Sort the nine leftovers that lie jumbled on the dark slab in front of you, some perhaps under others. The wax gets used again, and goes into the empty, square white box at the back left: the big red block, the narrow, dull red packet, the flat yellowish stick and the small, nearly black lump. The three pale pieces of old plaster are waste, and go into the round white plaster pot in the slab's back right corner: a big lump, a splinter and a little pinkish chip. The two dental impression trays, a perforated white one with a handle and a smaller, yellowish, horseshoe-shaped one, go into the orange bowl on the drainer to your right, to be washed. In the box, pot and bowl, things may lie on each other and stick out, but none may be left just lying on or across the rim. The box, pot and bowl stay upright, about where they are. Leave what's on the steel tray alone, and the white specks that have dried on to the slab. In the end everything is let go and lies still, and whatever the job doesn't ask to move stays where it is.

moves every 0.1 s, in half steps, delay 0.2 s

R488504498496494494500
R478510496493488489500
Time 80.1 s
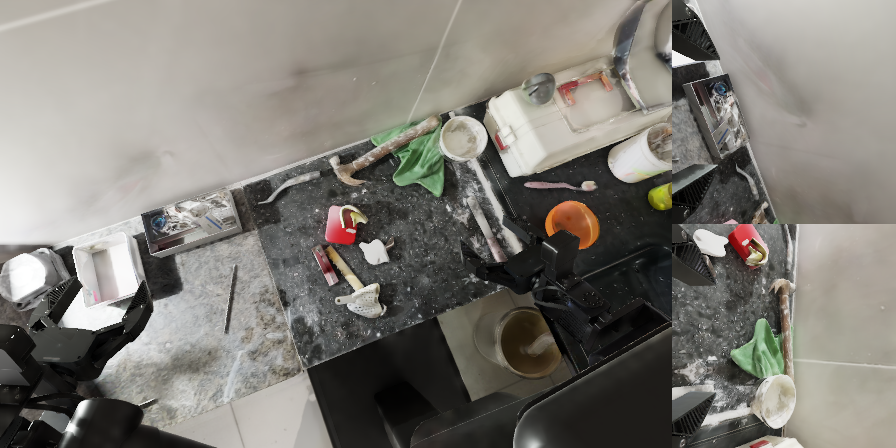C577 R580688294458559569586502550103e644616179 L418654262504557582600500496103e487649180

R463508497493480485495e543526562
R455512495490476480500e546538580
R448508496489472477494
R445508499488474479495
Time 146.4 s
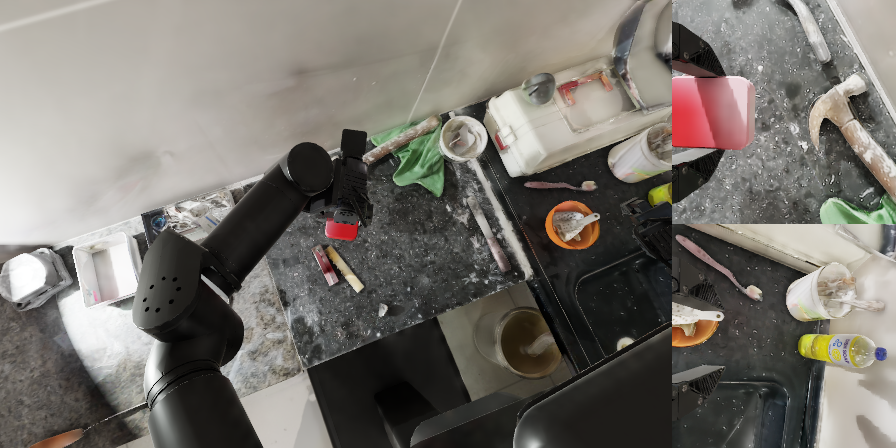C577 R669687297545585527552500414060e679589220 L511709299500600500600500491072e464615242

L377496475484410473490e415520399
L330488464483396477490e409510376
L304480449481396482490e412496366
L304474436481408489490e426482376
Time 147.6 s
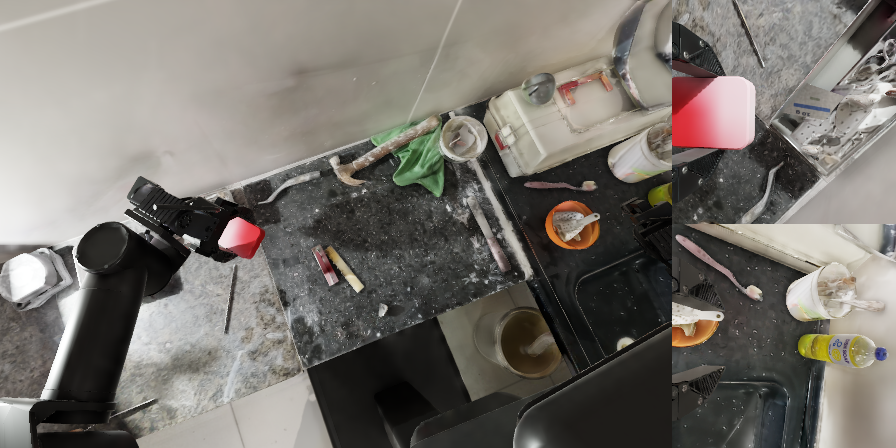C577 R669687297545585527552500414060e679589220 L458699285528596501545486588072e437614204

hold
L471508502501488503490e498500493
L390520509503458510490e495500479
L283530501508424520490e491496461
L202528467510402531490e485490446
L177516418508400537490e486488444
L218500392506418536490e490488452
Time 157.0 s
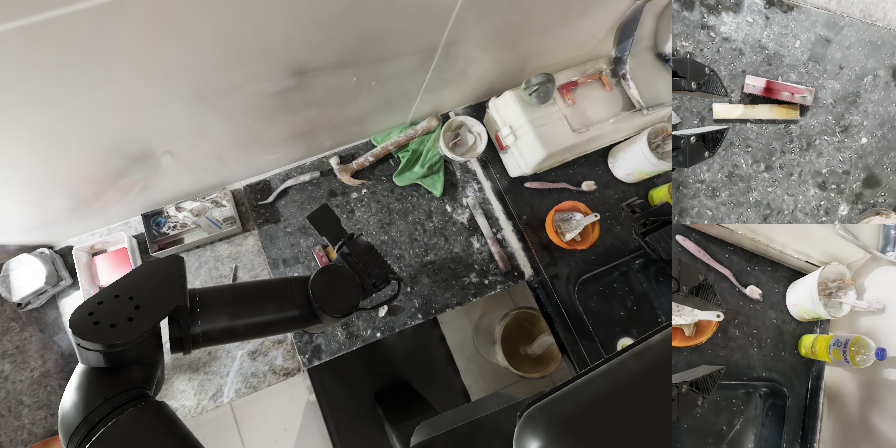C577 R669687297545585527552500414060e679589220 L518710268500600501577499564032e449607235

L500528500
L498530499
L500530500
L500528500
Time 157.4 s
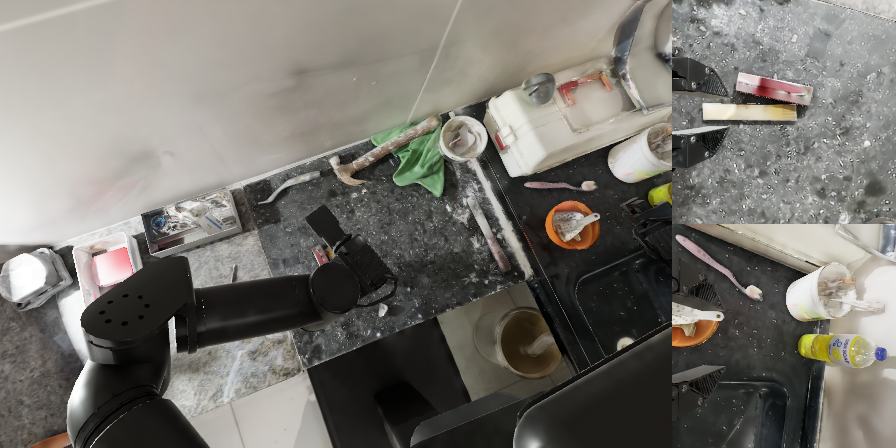C577 R669687297545585527552500414060e679589220 L517715268500600500577499564032e450609235

L503528499
L503530497
L503522497
L503514497
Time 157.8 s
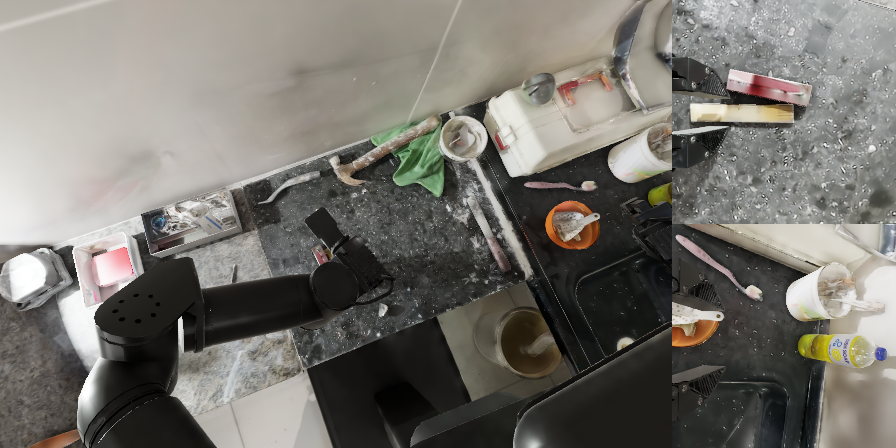C577 R669687297545585527552500414060e679589220 L516720268500600500577500564032e451611235

L504510499
L504508499
L504506499
L504504499500500500469
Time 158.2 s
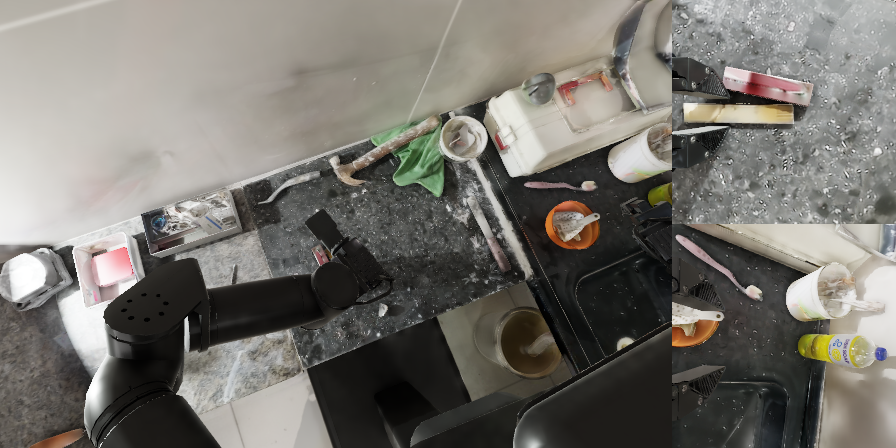C577 R669687297545585527552500414060e679589220 L516723268500600500577500564032e453613235

L503502497500500500469
L503498497500500500478
L501498498500500500480
L503500499500500500480
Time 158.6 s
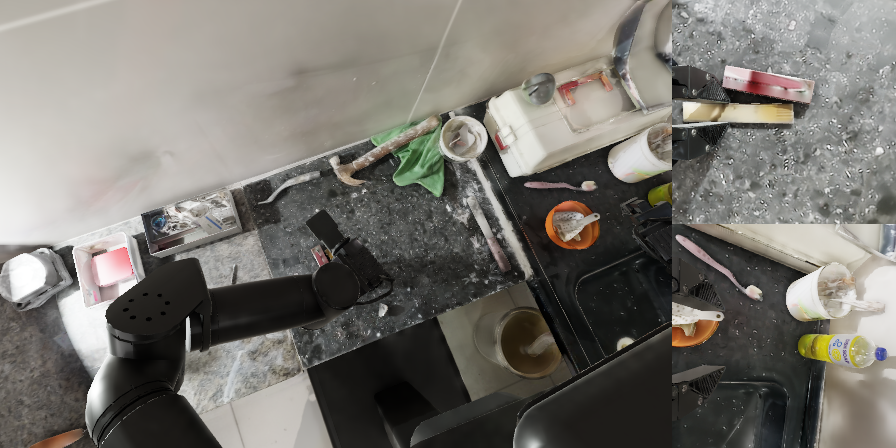C577 R669687297545585527552500414060e679589220 L517723268500600500577500564021e453613235

L500500500500500500480
L500488500
L500476500
L499470502
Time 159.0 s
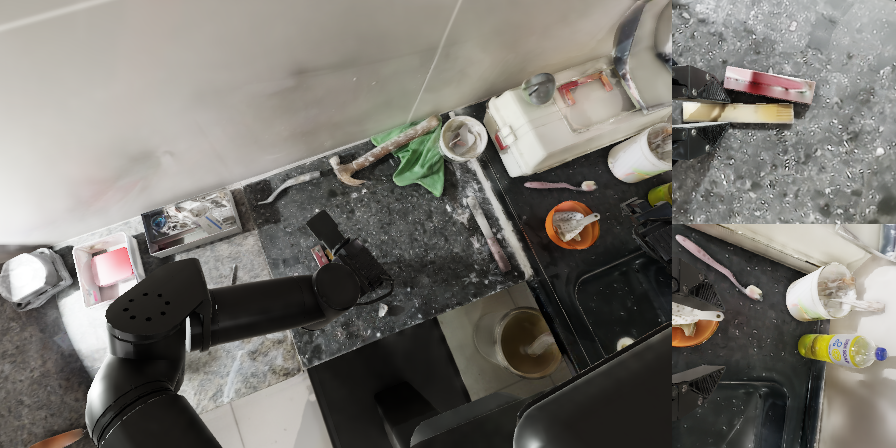C577 R669687297545585527552500414060e679589220 L517722268500600500577500564021e453612235

L501468504
L501468504
L501468504
L500468506
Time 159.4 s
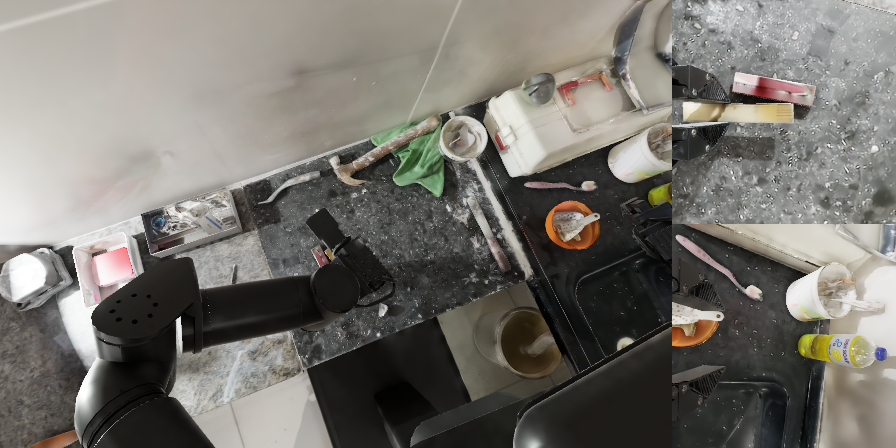C577 R669687297545585527552500414060e679589220 L517717267500600500577500564021e451610235

L500468506
L501468504
L501472504
L501484504
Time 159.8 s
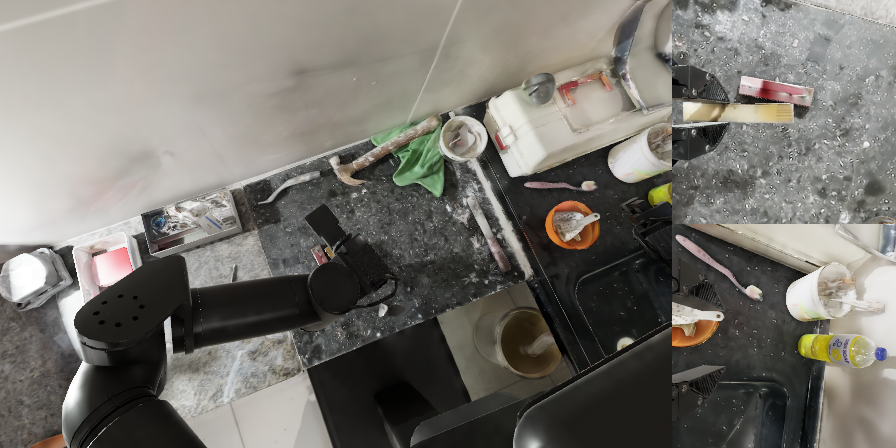C577 R669687297545585527552500414060e679589220 L517711267500600500577500564021e449608235

L501494504
hold
hold
hold
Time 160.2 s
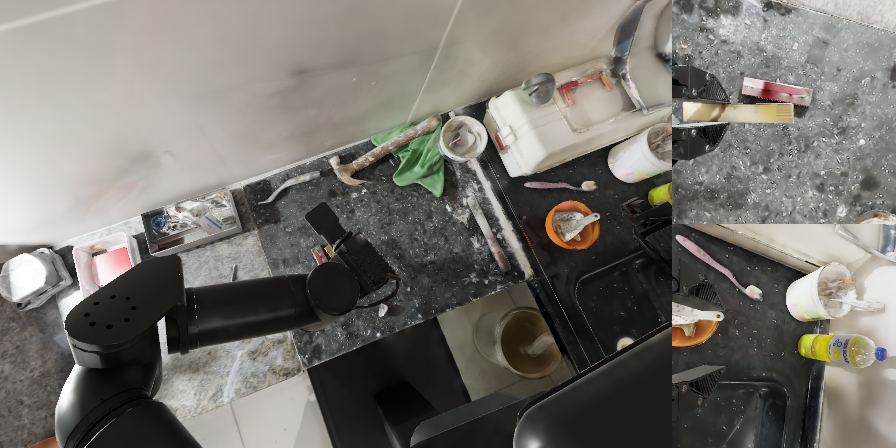C577 R669687297545585527552500414060e679589220 L517709268500600500577500564021e448606234

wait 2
L482504504499500502490e494492498
L430510511499500508490e481470495
L358516521500498517490e462442488
L294512528498492523490e447418477
L254496528498484523490e441404462
L234474519500478519490e441396445
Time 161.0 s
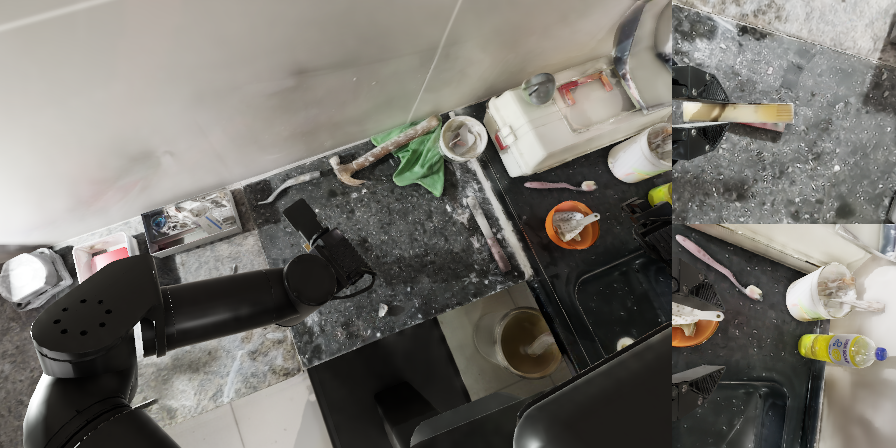C577 R669687297545585527552500414060e679589220 L499711269494600498577506564021e443599232

L240454502502472513490e446398432
L264440489506466506490e454408422
L306438479509464499490e464424417
L349442476511468493490e474444425
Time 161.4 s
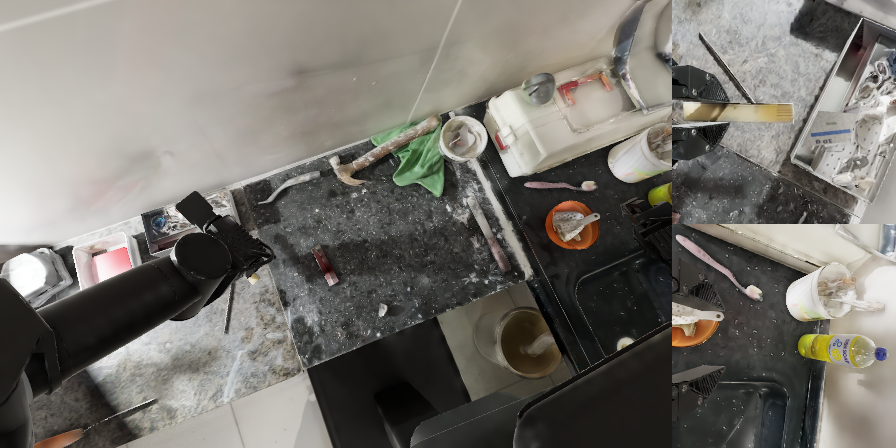C577 R669687297545585527552500414060e679589220 L451707269486599495565513575021e432580222

L394454481509476493490e484462439
L436470490508484496490e492480463
L474486497504492499490e497492484
L492496497
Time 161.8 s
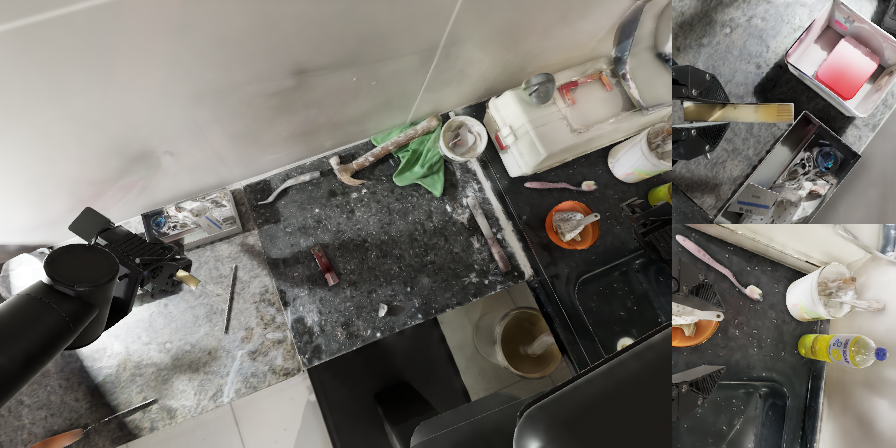C577 R669687297545585527552500414060e679589220 L425697265491600498550506586021e427570209

hold
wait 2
L492504499e501502503
L473512505502502501490e502506507
L448522509506504500490e503510516
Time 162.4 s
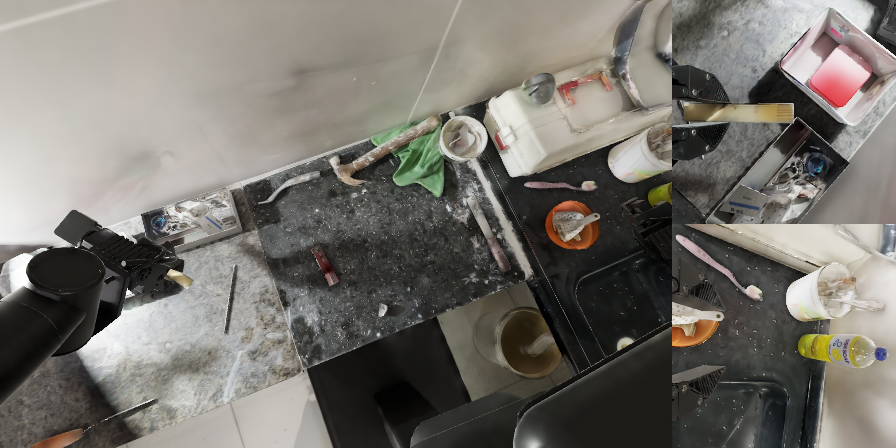C577 R669687297545585527552500414060e679589220 L422696265491600499548505588021e427569207

L425528509508504503490e505516521
L404532502505506504490e506522525
L401530496505508504490e507528528
L401524492505506504490e509528529
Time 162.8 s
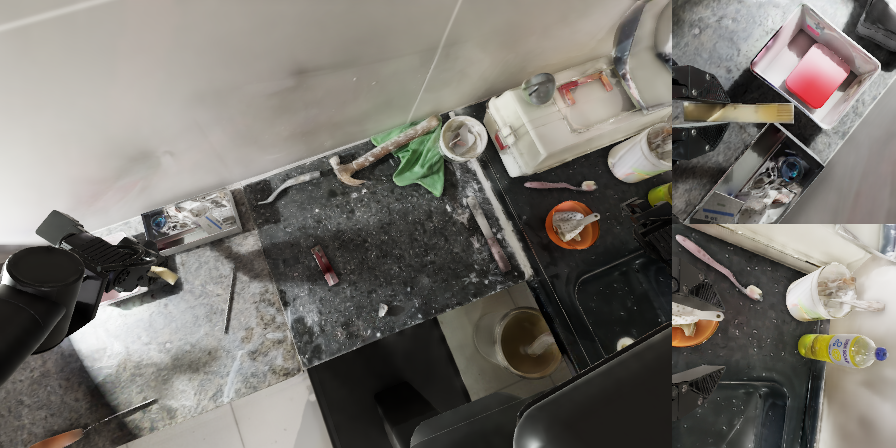C577 R669687297545585527552500414060e679589220 L411700267492600505551500586021e428571210

L409518486504506501490e509530529
L417510483501506503490e509530527
L434504483499506502490e509528522
L453502488e507522515
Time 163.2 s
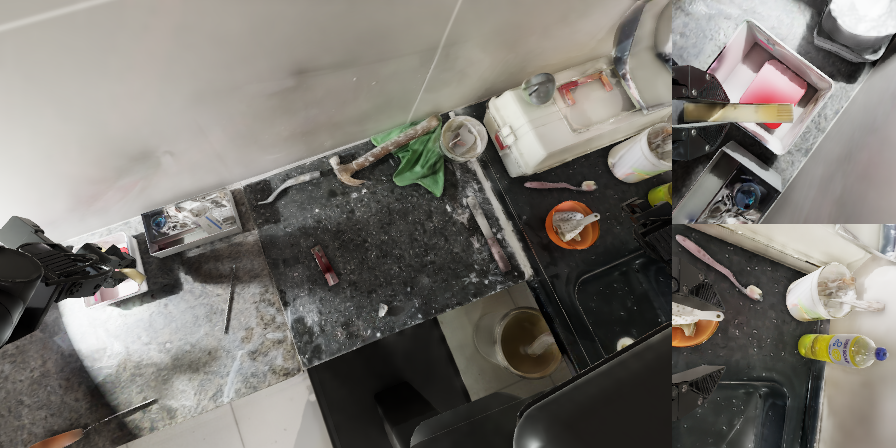C577 R669687297545585527552500414060e679589220 L392703267491599510555496584021e429576215

L471502492499502502490e505516510
L490502498e502506505
hold
hold
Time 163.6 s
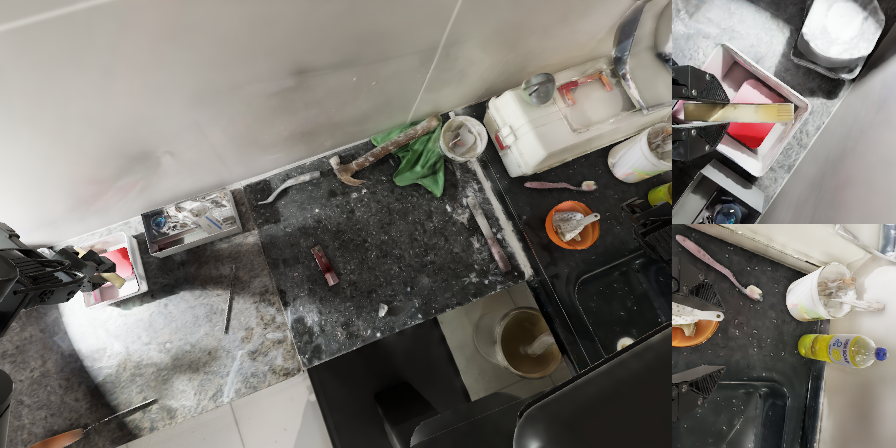C577 R669687297545585527552500414060e679589220 L384703265491599511556496582021e430580218

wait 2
L501514498
L500526500
L503532499
L504526501
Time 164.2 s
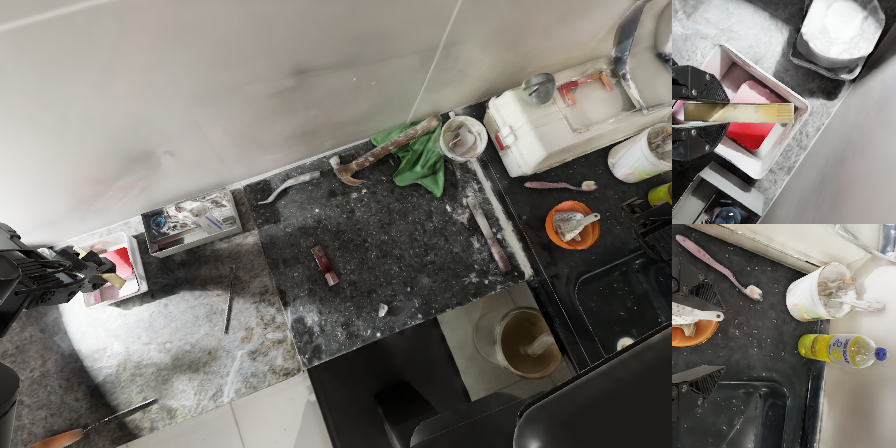C577 R669687297545585527552500414060e679589220 L383705265491599511557497582021e431581218

L504526501
L502528501
L504532499
L504520499
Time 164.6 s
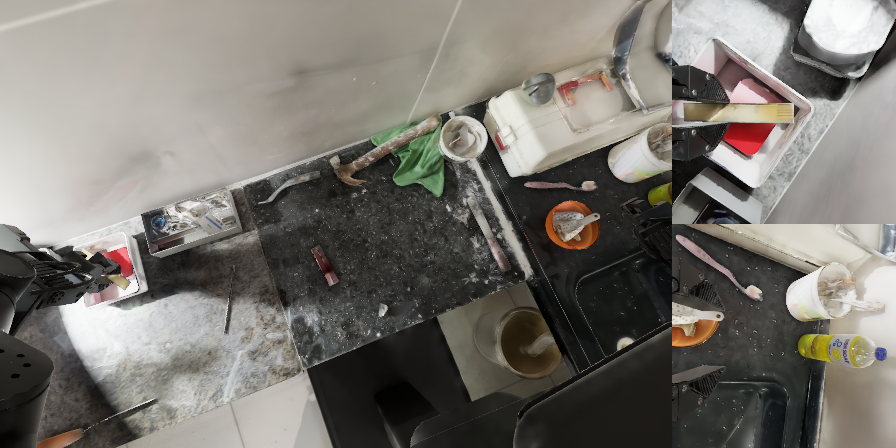C577 R669687297545585527552500414060e679589220 L383710265490599510557497582021e432586221

L504508499501502498514
L501500503501500498514
L499500502500500500512
L503500503500500500505e496502492
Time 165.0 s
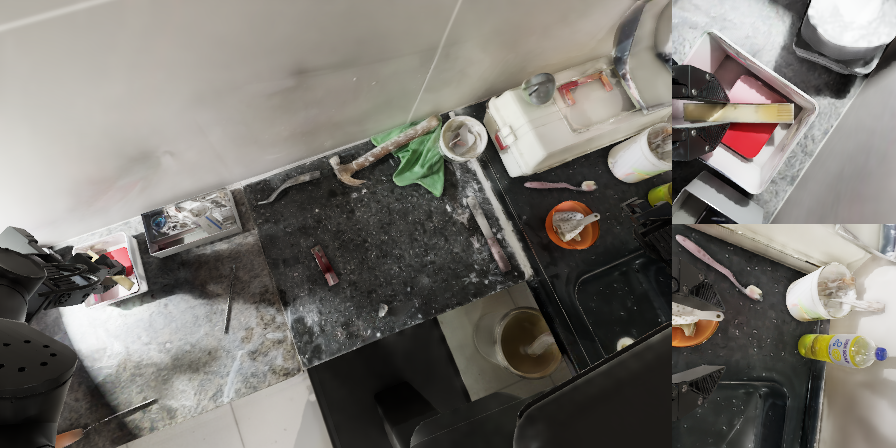C577 R669687297545585527552500414060e679589220 L384713264491599511557496582026e433590222

L503500503
hold
hold
hold
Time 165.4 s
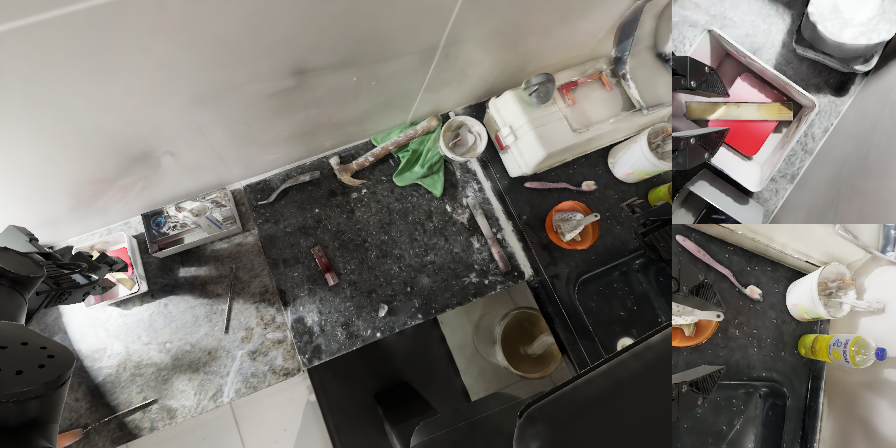C577 R669687297545585527552500414060e679589220 L384713265491599511557496582034e433590221

L501488498
L500476500
L498466506
L497466503
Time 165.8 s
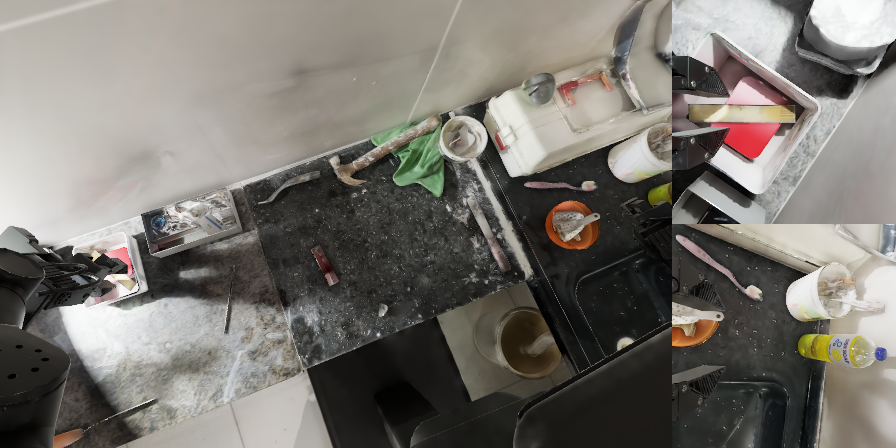C577 R669687297545585527552500414060e679589220 L384712264491599510557497582034e433589221

L499470496502500501505
L500472489502500501505
L503472486
L503472486
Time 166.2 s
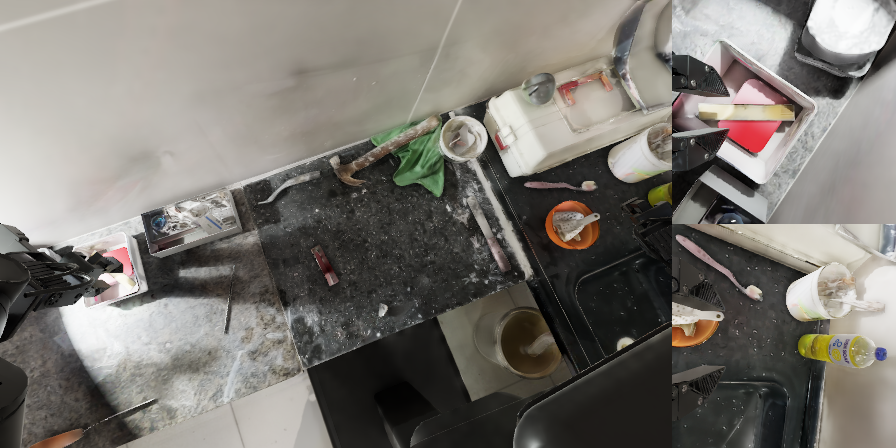C577 R669687297545585527552500414060e679589220 L385707263491599510557497582036e430583217

L505472487
L501476492
L498486499
L497494501
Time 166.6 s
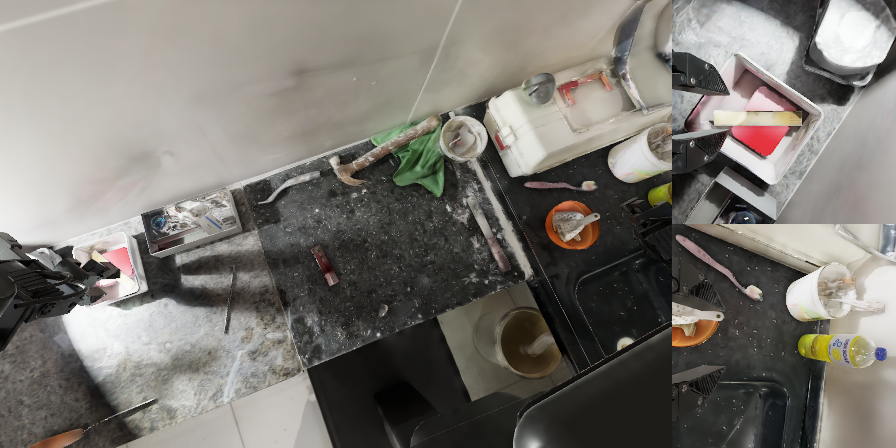C577 R669687297545585527552500414060e679589220 L386702260491599510557497582038e428578211

hold
hold
hold
hold
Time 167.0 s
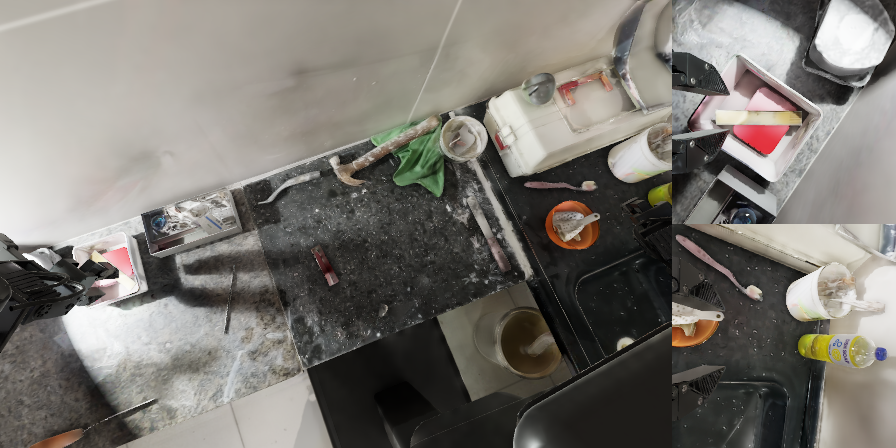C577 R669687297545585527552500414060e679589220 L386701260492599511557496582038e427577210

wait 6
L518502504502494494500e497500490
L562504512508482484500e491504465
L607498521515468471500e488504434
L626478528517464464500e487506417
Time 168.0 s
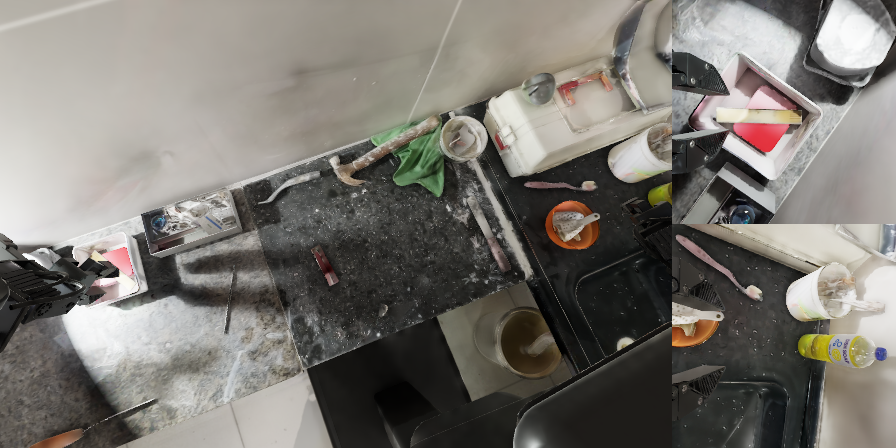C577 R669687297545585527552500414060e679589220 L389701261494599512554494584038e427577207

L610458531514468467500e492506423
L572460524510480478500e496504446
L529480513505492491500e499502474
L505494504
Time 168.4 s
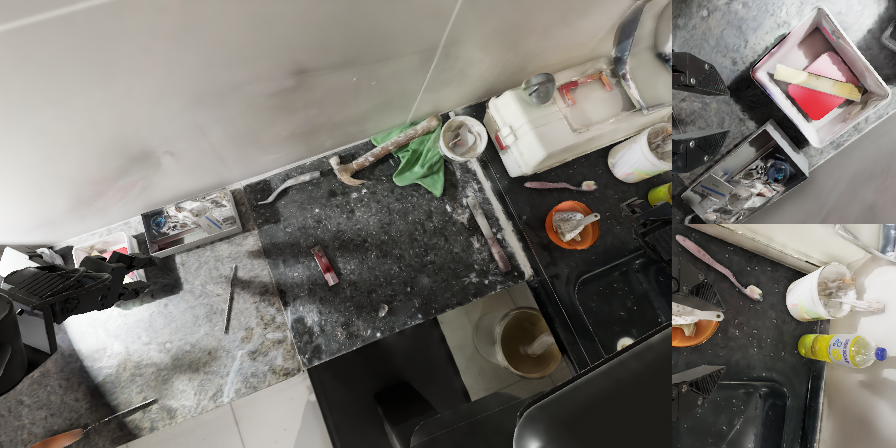C577 R669687297545585527552500414060e679589220 L411697266511597521530477592038e425578194

hold
L503502497
hold
hold
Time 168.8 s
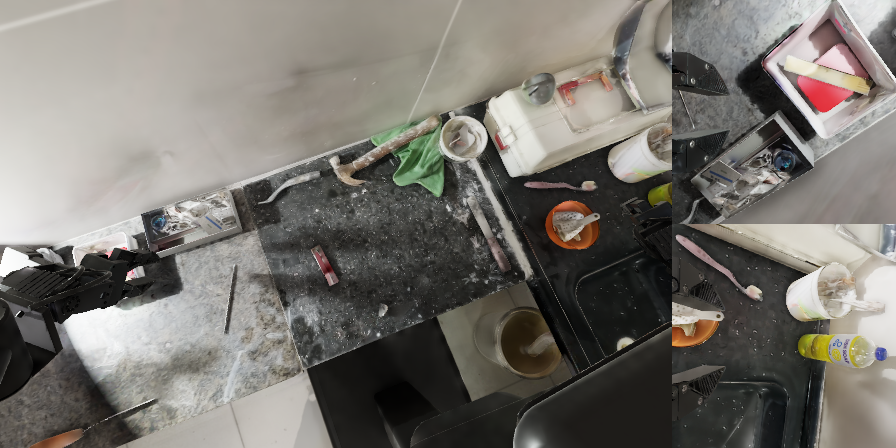C577 R669687297545585527552500414060e679589220 L413695267513597523528474593038e425578192

hold
L518510504495508502500e502502513
L567532514484526509500e503508546
L640556529472552518500e509520586
L721568537469570521500e522540616
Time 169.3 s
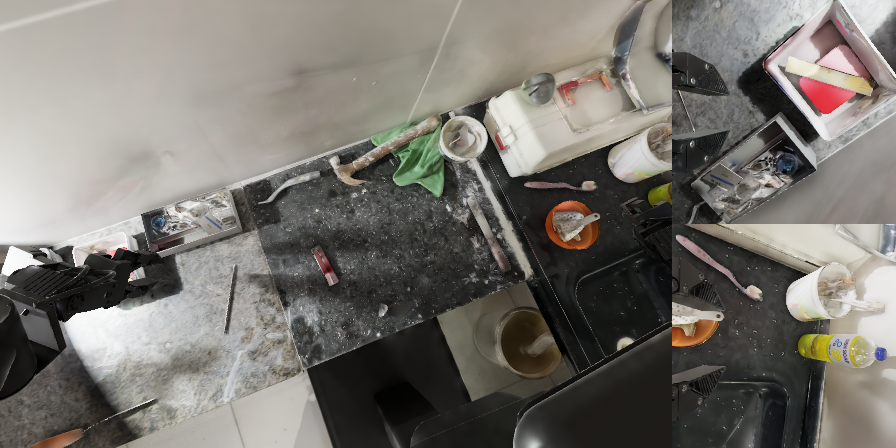C577 R669687297545585527552500414060e679589220 L415696267511598519532478592038e425579195

L783564534477578517500e539562629
L696540511488548504500e530544577
L707524498494544500500e537556569
L737508496501548504500e554574575
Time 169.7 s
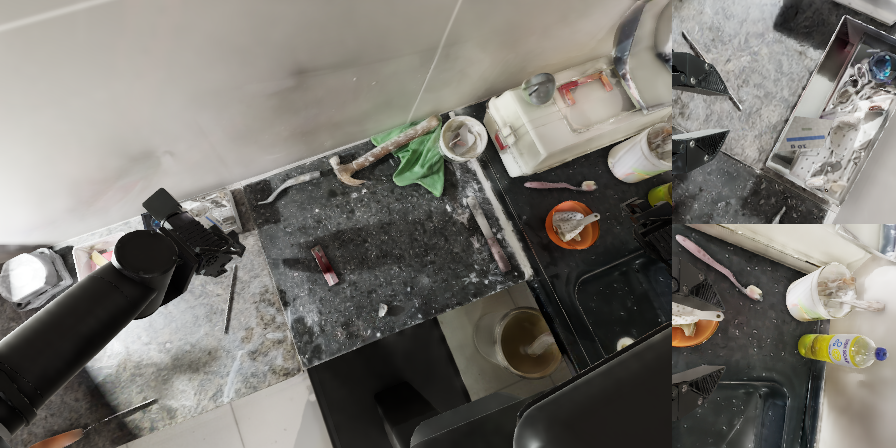C577 R669687297545585527552500414060e679589220 L454707274500600499570501571038e430587214

L707502492501538492500e542554555
L652494478501524492500e536546536
L610488489503516497500e531536526
L587490489500512494500e521524518
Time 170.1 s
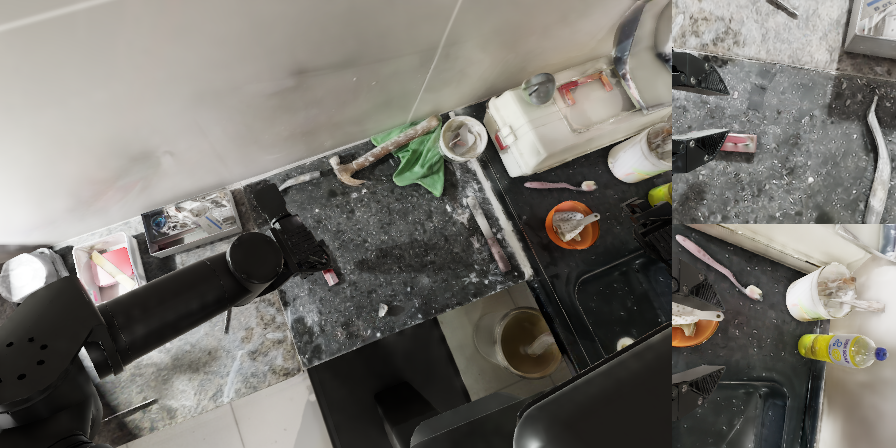C577 R669687297545585527552500414060e679589220 L491708273498600499586502551038e438597226

L518500496
hold
hold
hold
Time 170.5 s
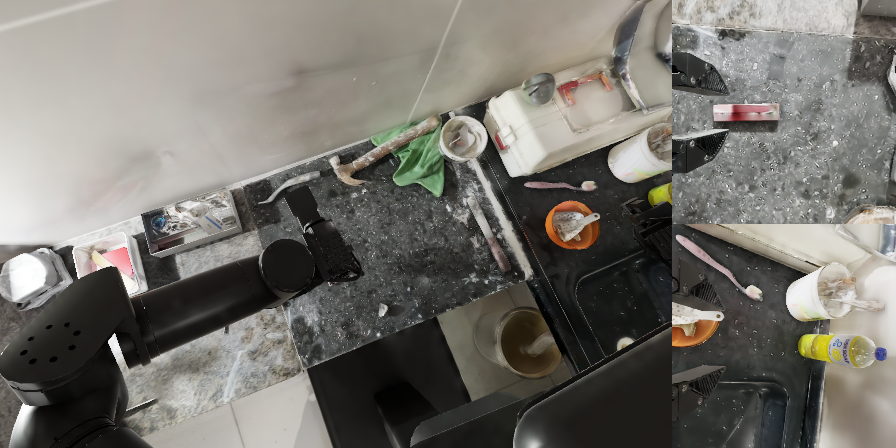C577 R669687297545585527552500414060e679589220 L503707272500600500589500546038e441601228

L501512504
L497524508
L498528506500498500500
L497524501
L498526499
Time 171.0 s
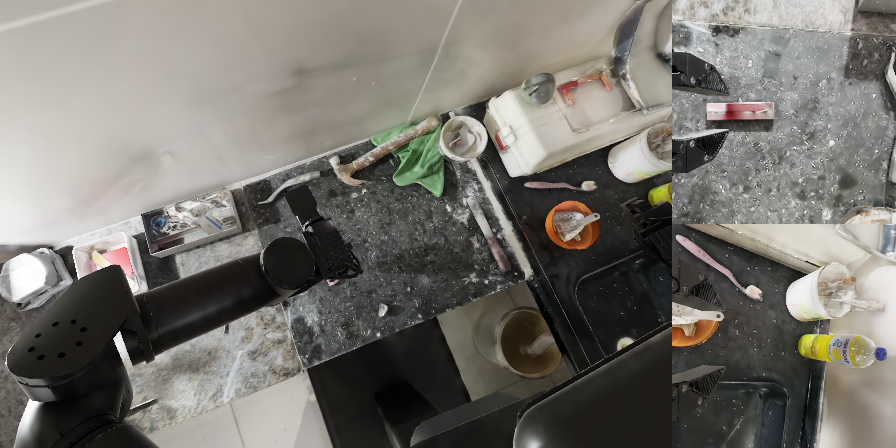C577 R669687297545585527552500414060e679589220 L502710273500600500588500547038e442602229

L497528501
L497530501498498499500
L499532502
L498528499
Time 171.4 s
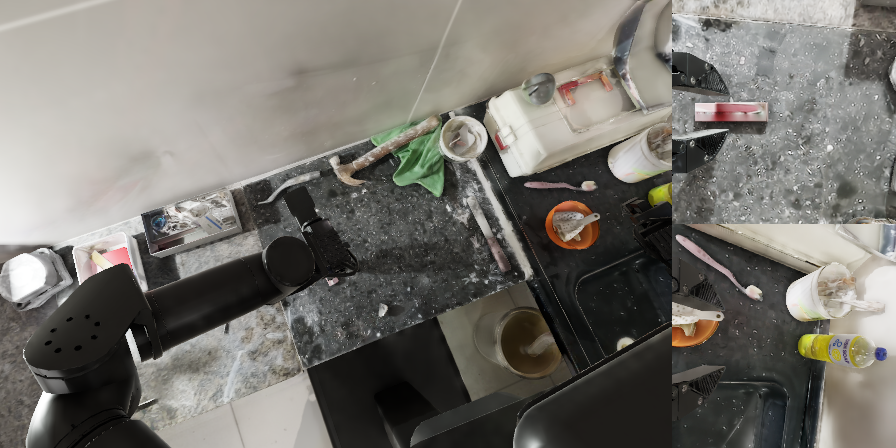C577 R669687297545585527552500414060e679589220 L502714274500600500588500548038e443604230

L501526496
L501528496
L502524494
L502516494
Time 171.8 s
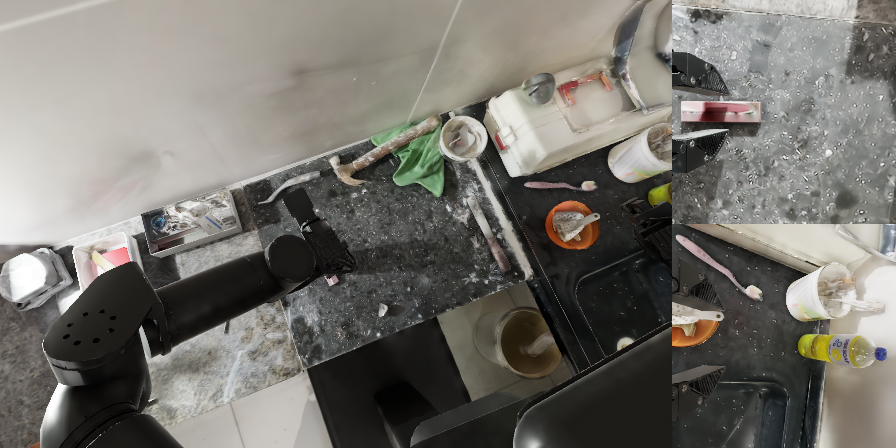C577 R669687297545585527552500414060e679589220 L501720275500600500587500549038e445606231

L501510496
L501506496500500500462
L501504496500500500462
L501502496500500500473
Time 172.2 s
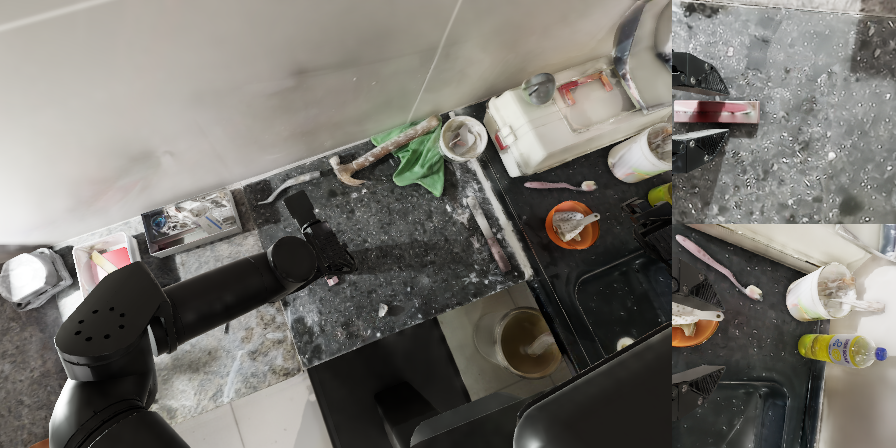C577 R669687297545585527552500414060e679589220 L501722275500600500587500549033e446608231

L501502496500502500477
L501502496500502500477
L501502496500500500477
L501490496
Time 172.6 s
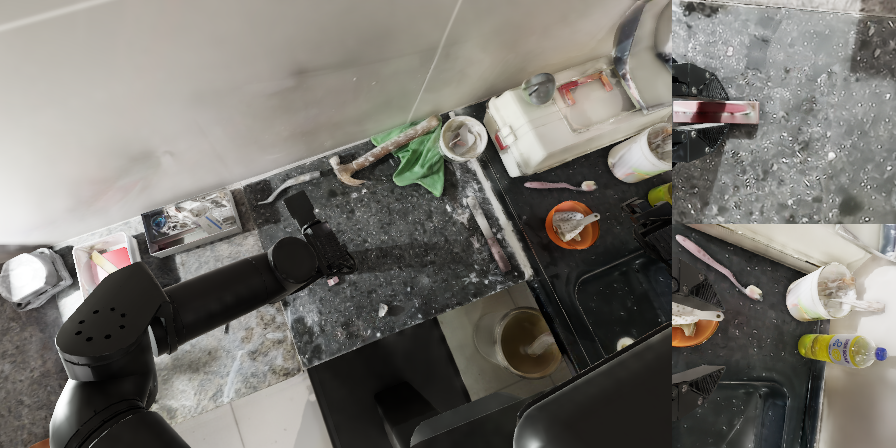C577 R669687297545585527552500414060e679589220 L501723275500600500587500549024e446608231

L499478497
L497470501
L495466507
L497466508
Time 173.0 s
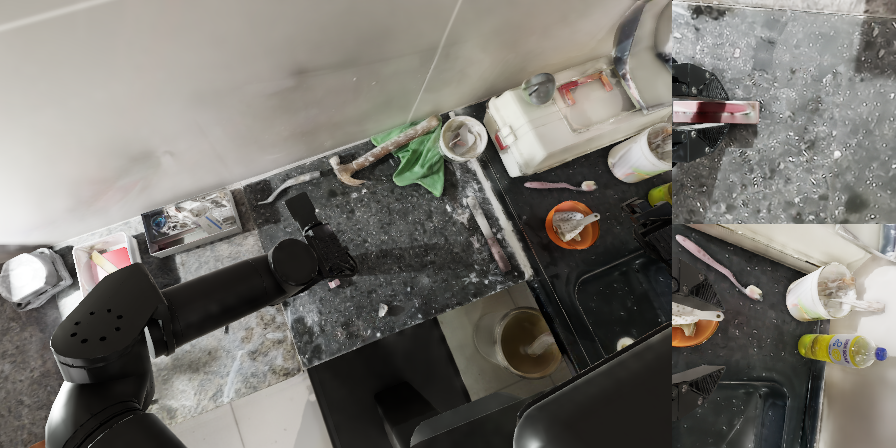C577 R669687297545585527552500414060e679589220 L502720273500600499588500548024e445607231

L497466509
L497466508
L497466508
L497466508
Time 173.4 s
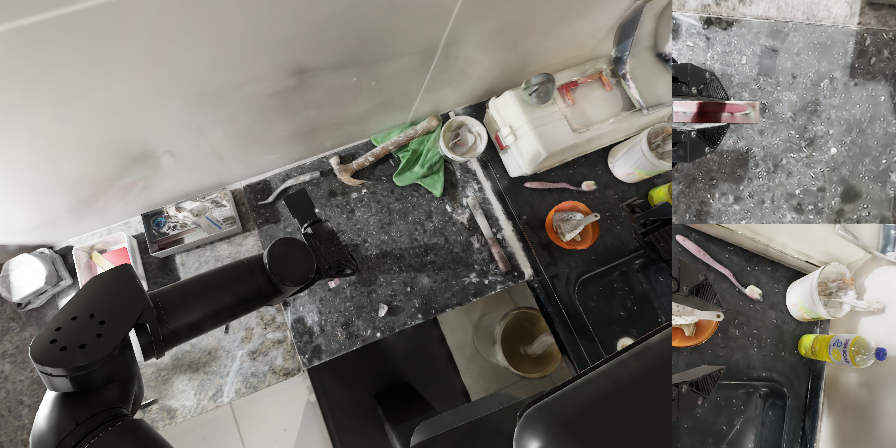C577 R669687297545585527552500414060e679589220 L502715273500600499588500548024e443604230

L497470509
L497480509
L495490507
L496496505
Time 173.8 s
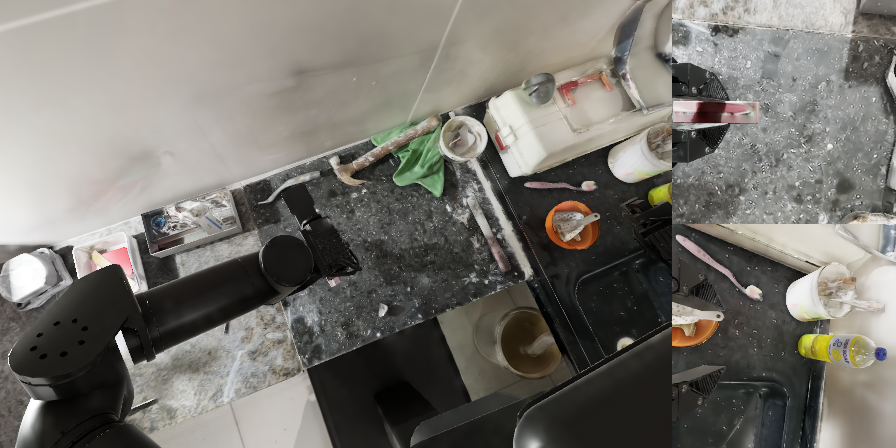C577 R669687297545585527552500414060e679589220 L502709274500600500587500548024e442602229

L498496506
L499496504
L499496504
L499496504
L499498504
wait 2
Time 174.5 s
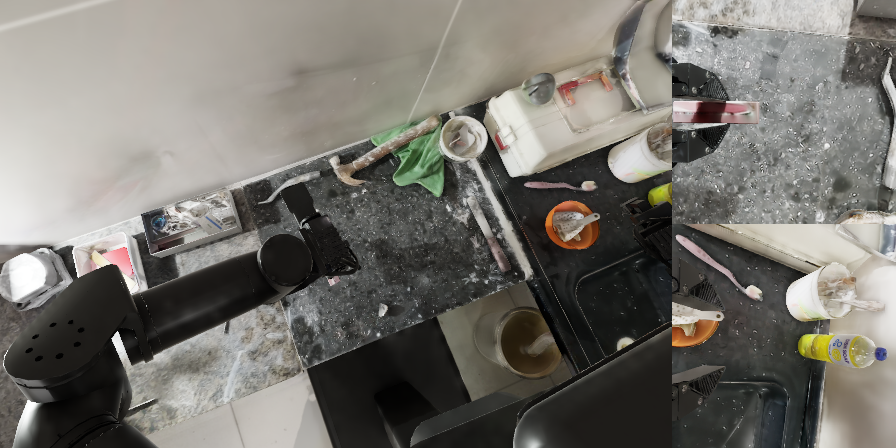C577 R669687297545585527552500414060e679589220 L502709274500600500587500549024e441601229

hold
L469502510501498503490e491490495
L382506534507490509490e470464477
L263502555517478519490e447434447
L162478553523466525490e433412414
L272476526515476516490e458442440
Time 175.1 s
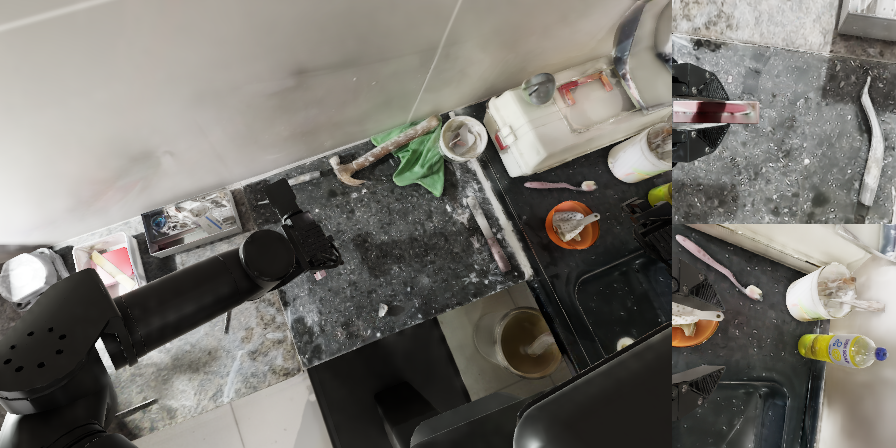C577 R669687297545585527552500414060e679589220 L487709279497600504585500552024e438597226

L254456499516472514490e464442423
L202438461522466510490e461436390
L257448461515466512490e474456414
L307450435515470505490e484470414
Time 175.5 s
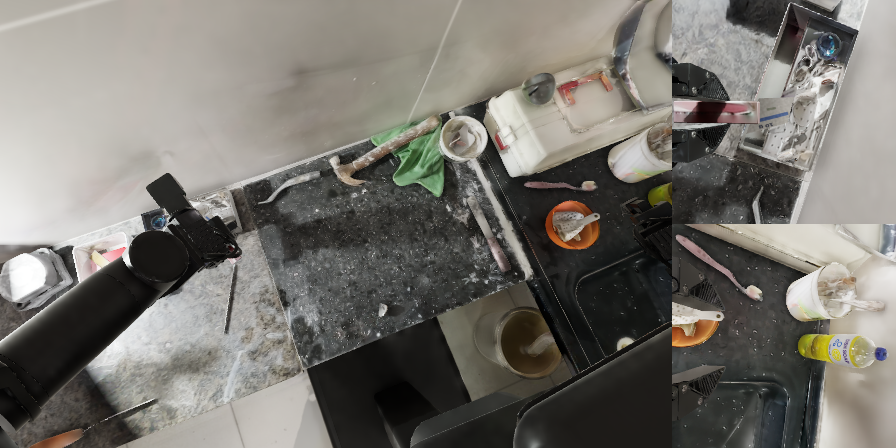C577 R669687297545585527552500414060e679589220 L434703283486598516574500567024e429585211

L314450410520470497490e490478399
L302456382519462500490e496488392
L396476422513478498490e501498432
L464490470505492498490e501500475
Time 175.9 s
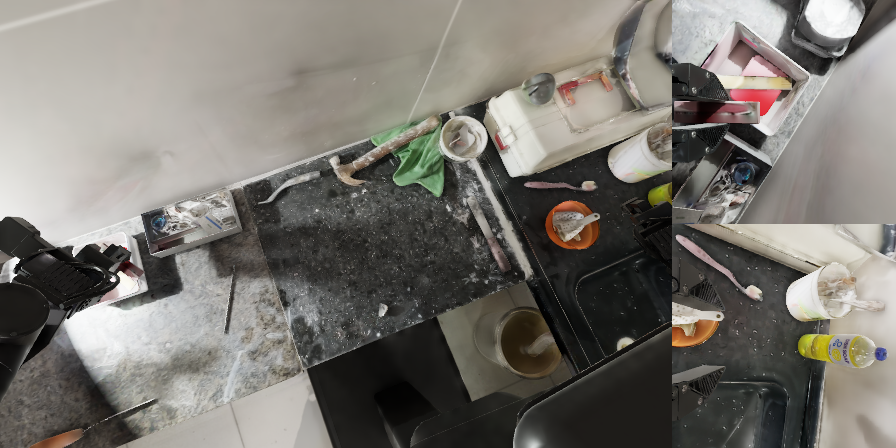C577 R669687297545585527552500414060e679589220 L390694268479595524557492582024e425578192

L493496495
hold
hold
hold
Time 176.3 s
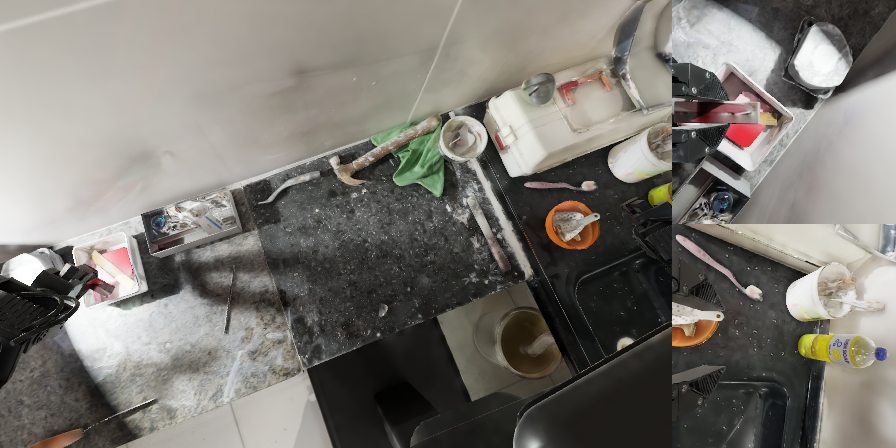C577 R669687297545585527552500414060e679589220 L382691261478594526551488585024e425578185

L497510508
L495520515
L495526515
L497530509
L498528506
